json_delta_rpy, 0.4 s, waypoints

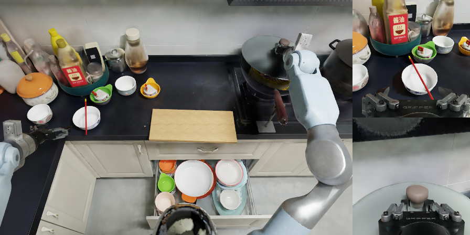R 833 -473 285, 89 -21 -41, -24 -97 -4, 34. L 477 492 167, 79 -7 -61, -9 -100 0, 99. Camera 2 18 891, 58 0 -82, 0 -100 0

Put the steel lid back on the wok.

{"right": {"position": {"x": 6.3, "y": -23.0, "z": -24.2}, "rotation": {"roll": -0.2, "pitch": -1.0, "yaw": -1.4}, "grip": 0.00}, "left": {"position": {"x": 0.0, "y": -0.1, "z": -0.1}, "rotation": {"roll": 0.1, "pitch": 0.0, "yaw": 0.0}, "grip": 0.97}}
